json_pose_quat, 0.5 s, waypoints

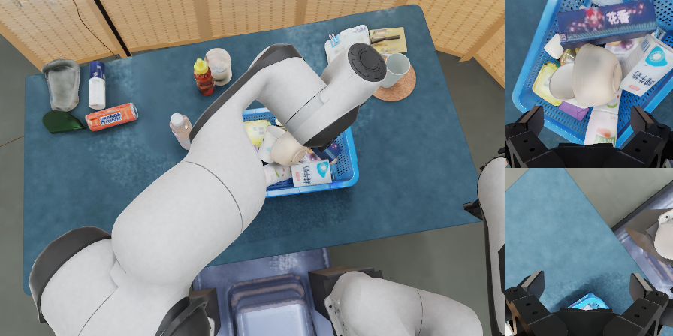R 214 -441 368, 1 0 -100, -76 65 -1, 85. L 432 -137 260, 7 17 -98, -87 -47 -15, 85. Camera 152 25 1044, 25 -4 -97, -16 -99 0
{"right": {"position": [0.214, -0.441, 0.368], "rotation": [0.002, -0.420, 0.907, -0.002], "gripper": 0.085}, "left": {"position": [0.432, -0.137, 0.260], "rotation": [0.093, -0.856, 0.508, 0.014], "gripper": 0.085}}

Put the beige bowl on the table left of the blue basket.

{"right": {"position": [0.213, -0.441, 0.369], "rotation": [0.002, -0.419, 0.908, -0.003]}, "left": {"position": [0.433, -0.140, 0.190], "rotation": [0.104, -0.860, 0.499, 0.020]}}
